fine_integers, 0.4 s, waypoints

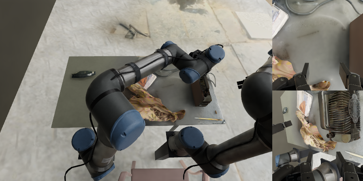R 273 -595 292, 10 78 -61, -10 -60 -79, 41. L 348 -318 255, 26 0 -97, 0 -100 0, 52. Camera -147 30 993, 49 -3 -87, -2 -100 2
27319,-59524,29206,-22251,1705,-605,4065,34847,-31839,25465,-31134,61,-4050,5234

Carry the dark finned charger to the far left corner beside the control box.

20283,-63847,29846,-25228,3036,-936,4037,35360,-44385,27552,-31173,-37,-4081,5220
